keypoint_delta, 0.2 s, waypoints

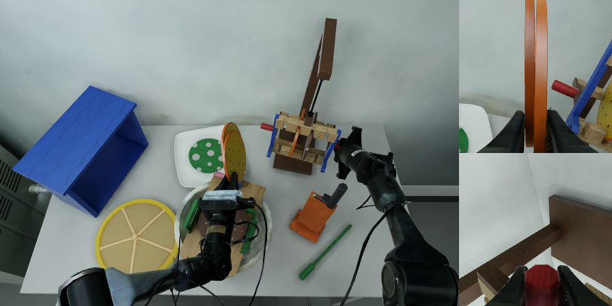R 302 756 471, -3 67 74, -23 71 -66, 17. L -11 699 345, 17 4 98, 92 -36 -14, 11. Camera 944, -2 86 51, 100 2 0

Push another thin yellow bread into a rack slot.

R500500500496512489504488511 L475495515476492504499489499
